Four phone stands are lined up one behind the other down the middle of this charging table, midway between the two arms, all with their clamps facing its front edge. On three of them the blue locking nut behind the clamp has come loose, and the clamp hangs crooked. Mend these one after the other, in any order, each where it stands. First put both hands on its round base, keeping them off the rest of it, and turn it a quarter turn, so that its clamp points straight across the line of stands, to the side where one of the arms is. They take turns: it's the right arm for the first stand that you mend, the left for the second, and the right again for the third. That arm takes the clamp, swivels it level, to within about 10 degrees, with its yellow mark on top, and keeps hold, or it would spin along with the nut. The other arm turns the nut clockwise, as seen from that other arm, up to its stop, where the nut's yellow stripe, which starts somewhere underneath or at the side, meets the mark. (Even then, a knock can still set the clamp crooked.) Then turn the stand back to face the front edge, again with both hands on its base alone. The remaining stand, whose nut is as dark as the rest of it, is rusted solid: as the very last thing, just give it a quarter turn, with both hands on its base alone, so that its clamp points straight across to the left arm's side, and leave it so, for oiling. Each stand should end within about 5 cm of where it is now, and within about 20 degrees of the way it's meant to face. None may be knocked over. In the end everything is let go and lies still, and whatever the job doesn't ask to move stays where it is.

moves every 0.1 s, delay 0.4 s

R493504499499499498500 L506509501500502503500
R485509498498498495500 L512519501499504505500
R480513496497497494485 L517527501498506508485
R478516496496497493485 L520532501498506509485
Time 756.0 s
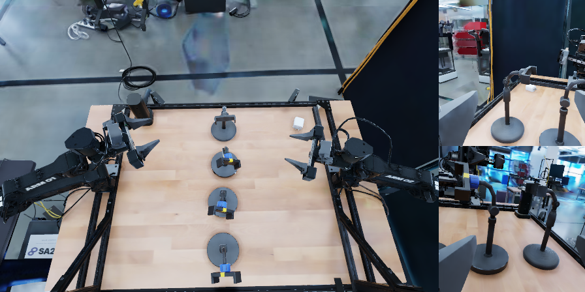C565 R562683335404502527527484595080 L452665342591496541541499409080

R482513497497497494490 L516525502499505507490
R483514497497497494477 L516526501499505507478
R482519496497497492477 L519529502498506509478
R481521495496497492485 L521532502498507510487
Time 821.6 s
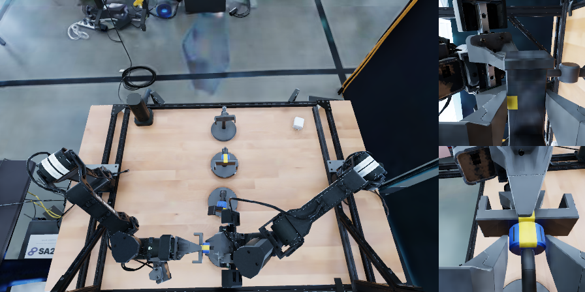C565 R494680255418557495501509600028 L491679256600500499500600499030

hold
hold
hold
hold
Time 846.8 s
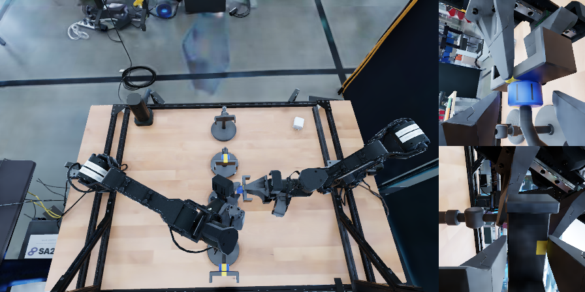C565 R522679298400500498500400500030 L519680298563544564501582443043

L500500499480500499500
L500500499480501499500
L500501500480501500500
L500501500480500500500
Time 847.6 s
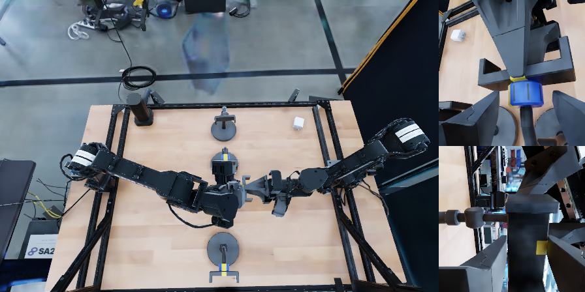C565 R522679298400500498500400500030 L519680298564570531501539408043

L500501499480500500500
L500501498480501500500
L500501499488501500500
L500500499496500500500
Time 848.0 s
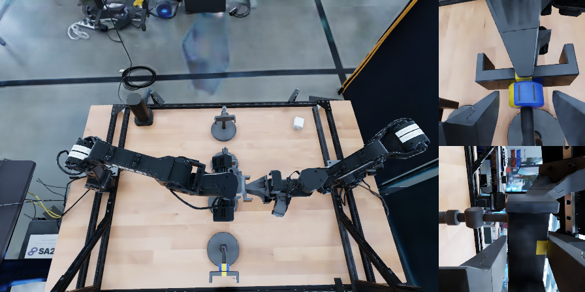C565 R522679298400500498500400500030 L519680297564576511502512401043

hold
hold
hold
hold
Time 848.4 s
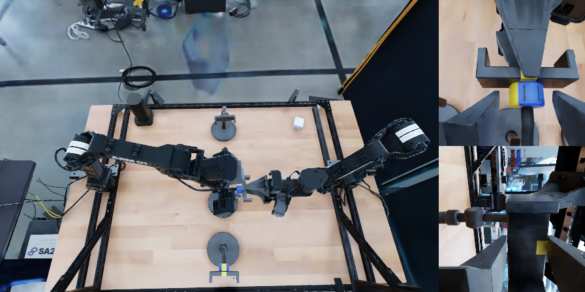C565 R522679298400500498500400500030 L519680297564576494502491400043

L500500500500500500473
L500501500500500500473
L500500500508499500483
L499501501517499500490
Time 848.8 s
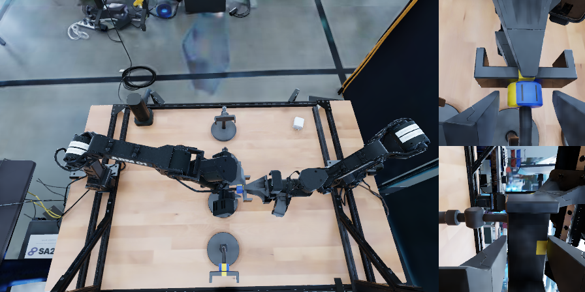C565 R522679298400500498500400500030 L519680297564576494502491400043

L500500500521499500490
L499500501521499501490
L499500501520500501490
L500500501520500501490
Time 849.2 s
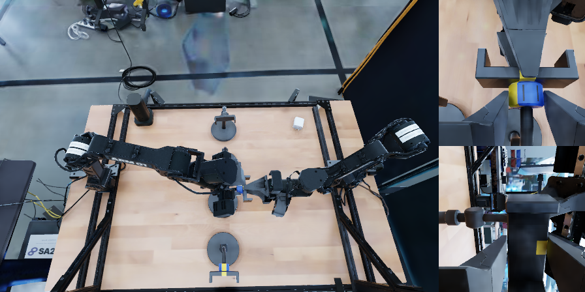C565 R522679298400500498500400500030 L519680297565576500503498400028

L500500501521499501490
L500500500521499501490
L500501501521500501490
L500500501520500501490
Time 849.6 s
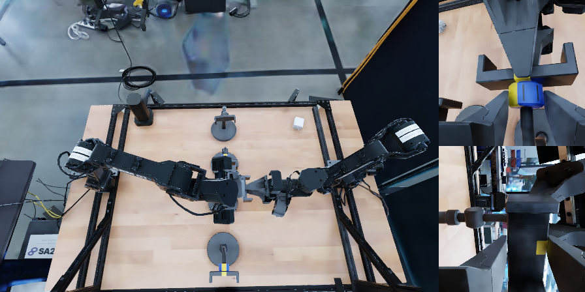C565 R522679298400500498500400500030 L519680297564573522503526404028

L499500501521499501490
L500499501521499500490
L500500501521500501490
L500501500520500501490
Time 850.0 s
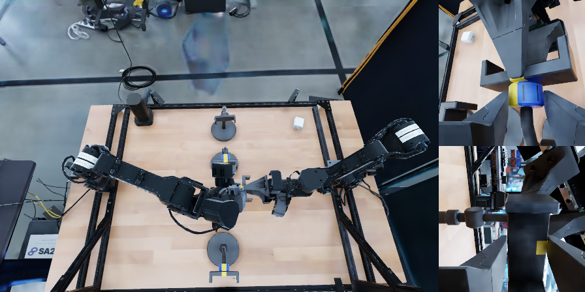C565 R522679298400500498500400500030 L519680298563565542502553415028

L499500500521499501490
L499500500521499501490
L500500500521500501490
L500501501521500501490
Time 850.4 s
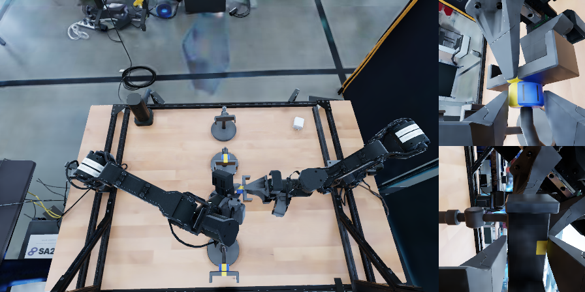C565 R522679298400500498500400500030 L519680298563550559502575434028

L500501500513500501517
L500501500504500501517
L499499500500499499513
hold
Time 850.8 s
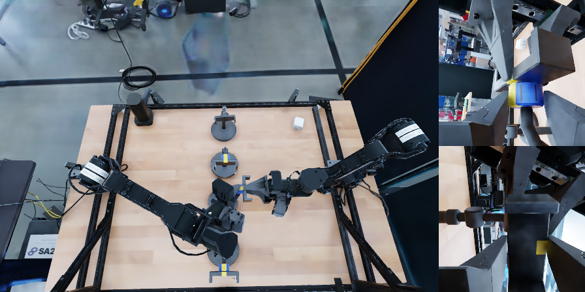C565 R522679298400500498500400500030 L519679298563532571501591458028

hold
hold
hold
hold
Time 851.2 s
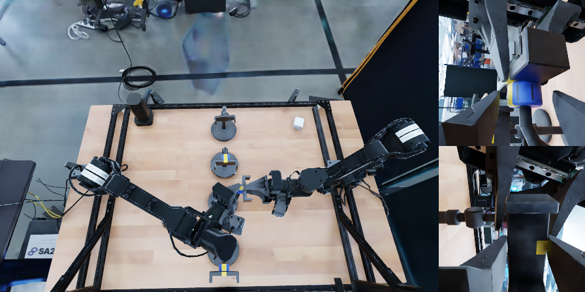C565 R522679298400500498500400500030 L519679298563526574501594466043

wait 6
R500501500500500500532
R500501500500499500532 L499500498
R506500500500499500524 L496498496
R512500500500500500506 L493497491
R520501500 L489495487
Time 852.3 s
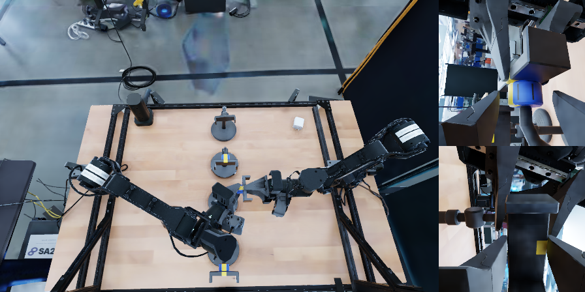C565 R522679298400500498500400500033 L518679298562526574501594466043

R525501501 L487493483
R519507503493502498500 L483498488494501499500
R510515504486504495500 L480504494488502498500
R504518505481505494495 L479511497485502497495
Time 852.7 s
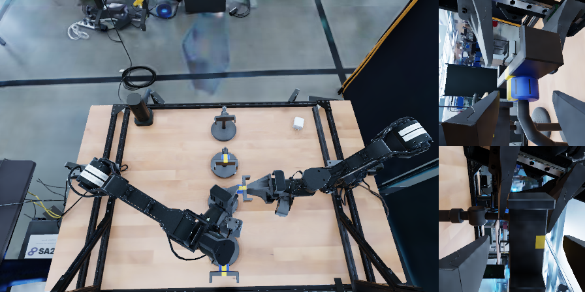C565 R525679298400500497500400500058 L517679296562526574501594466043

R503519505481505494495 L481514497485503497495
R501520505482506494488 L483516496486503497491
R500520505482506494490 L485518496486503497494
R499519505482506495485 L487520496486502497490
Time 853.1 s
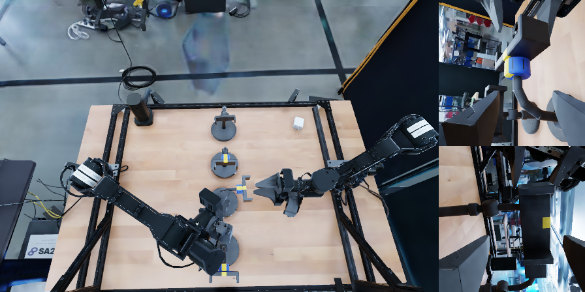C565 R531683299400504501496401512058 L509679292564532570502590457043

R498519505481506494489 L489521496485503497493
R496519504481505494484 L491521497485503497489
R496520504482505494489 L491522497485503497493
R495518504482506495485 L492522496486502497490
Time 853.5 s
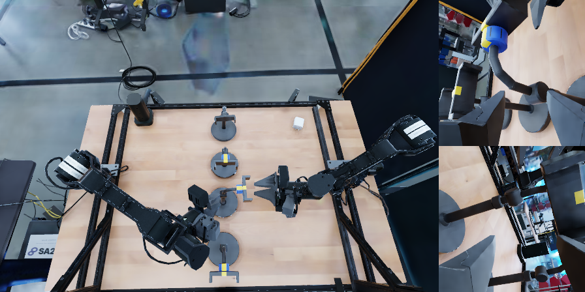C565 R532691301401514507490408537047 L502686291567542561504580440033

R495518504482506495490 L493522497486502497493
R495518505482505495485 L494522497486502497490
R495519504481505494489 L494522497485503497494
R494519503481505494488 L494522496485503497494
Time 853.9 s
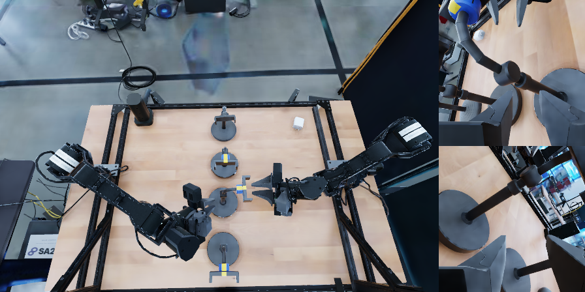C565 R531699303404524511487421560030 L498694290571551549505566425020

R494519504481506494492 L494523496486503497500
R494518503482505495489 L494523497486503497493
R494518503482505495494 L494522498486502496500
R494518504482505494500 L495521497485502496500
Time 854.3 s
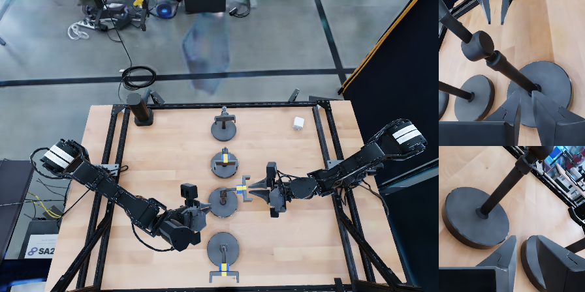C565 R530706304407535511487440579013 L495703289574557536505549413008

R494518504482506494500 L495522496485503497500
R494517503483505495500 L495520497487503497500
R495513502485504496500 L495517497489502498500
R496511502488503497500 L496514497491502498500
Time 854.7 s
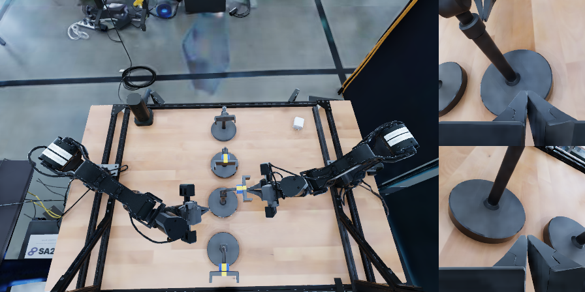C565 R527714306411545509490462592000 L493712288578559522504531405000

R498507501493502498500 L498508499495501499500
R498505501495502499500 L498506499496501499500
R498505501495502499500 L497507499496501499500
R498506502494502498500 L497507498495501499500
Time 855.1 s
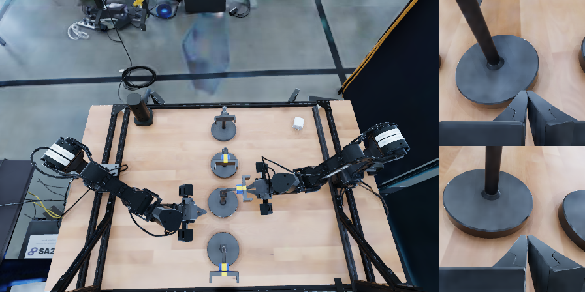C565 R526720307415553505495483599000 L491720286580559510502513401000

R498504501495501499500 L498505499496501499500
R499504501496501499500 L499504500497500499500
R499504500496501499500 L498504499497501500500
R499504501495501499500 L498505499497501500500
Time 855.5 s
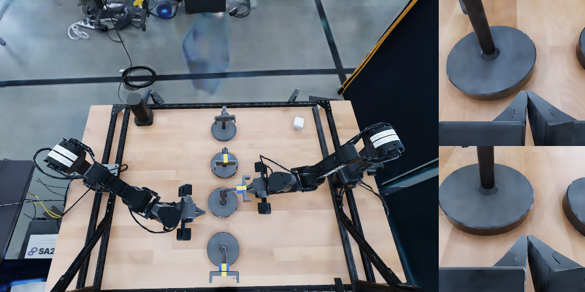C565 R526723308417555504498490599000 L490722286581558506501508400000

R499504501496501499500 L499504498497501499500
R499502501 L500502499
hold
hold
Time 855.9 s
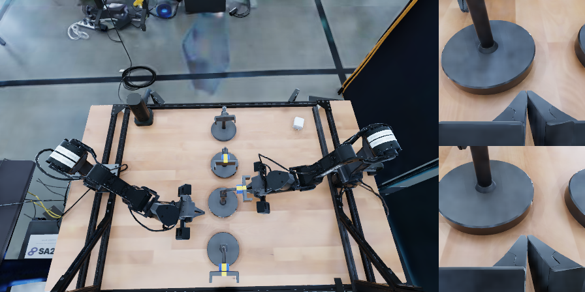C565 R525725308418557501500497600000 L489724286582558502500502400000

hold
hold
hold
R489503503 L510504496
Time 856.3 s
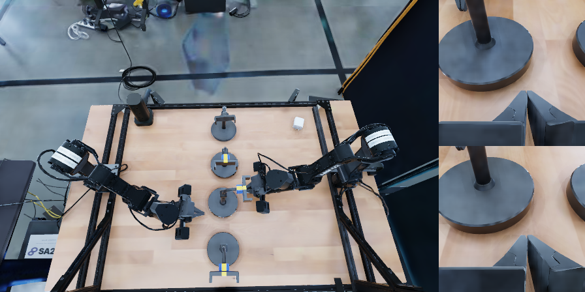C565 R525726308418557500500500600000 L489725286582557500500500400000

R479507508 L520507492
R481507503 L519506498
R488505496 L512505504
R493501489 L507502511
R493496487 L507498513
R500496488 L501498513
R505497487 L496498513
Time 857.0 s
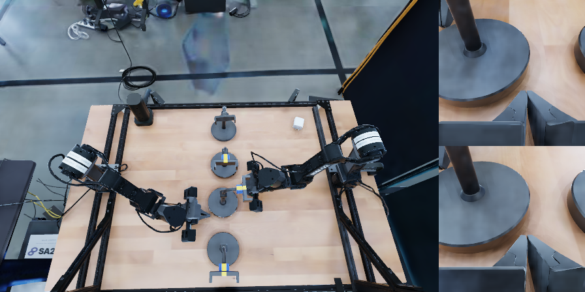C565 R519728309418557500500500600000 L494728285582557500500500400000

R506497484 L494498515
R505497484 L495497515
R503497485 L497498515
R502498485 L499497515
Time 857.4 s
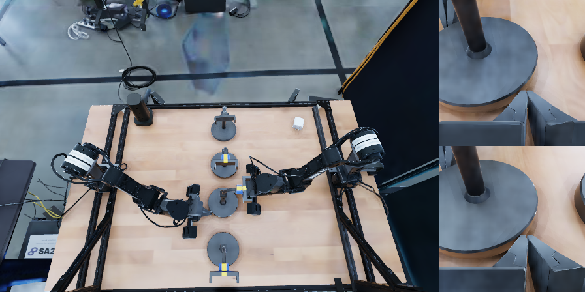C565 R519728307419559504503498600000 L495729287581558496497498400000

R500498485 L500497515
R499497486 L500497516
R497496486 L502497515
R496497486 L503496514
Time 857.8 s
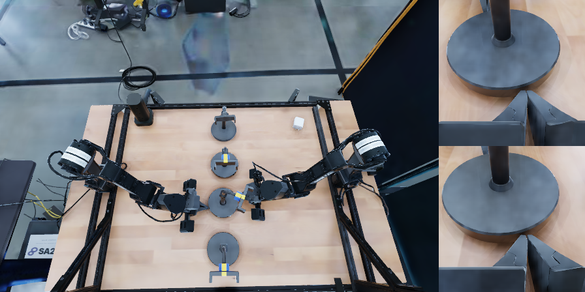C565 R521729302419559502501498600000 L492729292581559498498499400000

R494496487 L505495513
R493495488 L507494512
R492495489 L509494510
R491496490 L510494509
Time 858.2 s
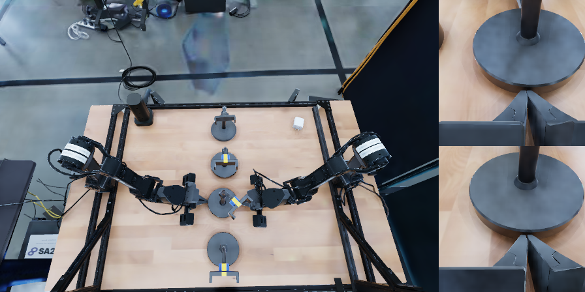C565 R522729296419559500500499600000 L491729298581559499500500400000

R489496492 L511494507
R488498493 L512495507
R495499494499501501500 L506498506
R502500493 L499500506
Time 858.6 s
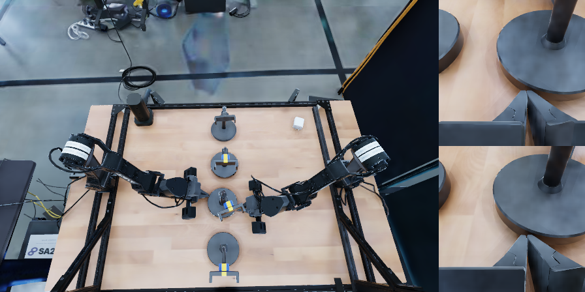C565 R520728290419559499498499600000 L493729304581559501502500400000

R508494496 L492494503
R512488496 L488488503
R516482499 L484482502
R518478500 L482478501
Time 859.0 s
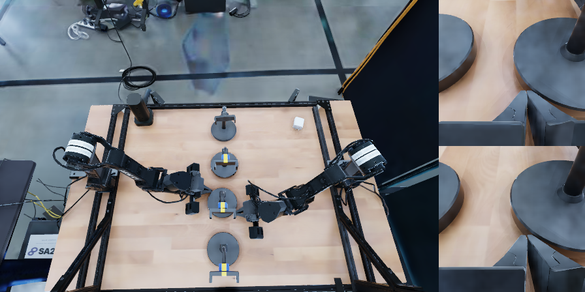C565 R518728286419558499498500600000 L495728308581558501502500400000

R511486500 L489486501
R504496500 L497495500
hold
hold
